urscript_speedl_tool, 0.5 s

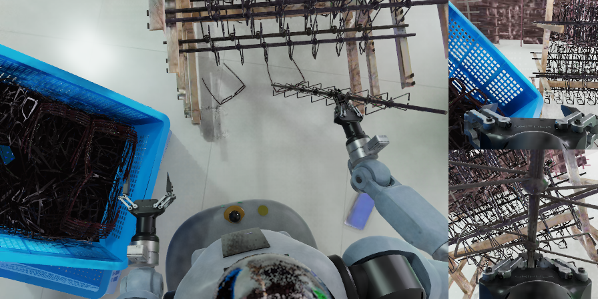R 358 1074 357, -19 28 94, 93 36 8, 9. L -207 966 90, -4 27 96, 100 0 4, 104. Camera 1525, 0 99 16, 100 0 0

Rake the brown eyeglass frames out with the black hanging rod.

speedl(in_tool([-0.005, -0.005, 0.047, -0.19, 0.10, -0.49]), a=5) # right
rq_move(255) # right
speedl(in_tool([0.000, 0.000, 0.000, 0.00, 0.00, 0.00]), a=5) # left
rq_move(0) # left
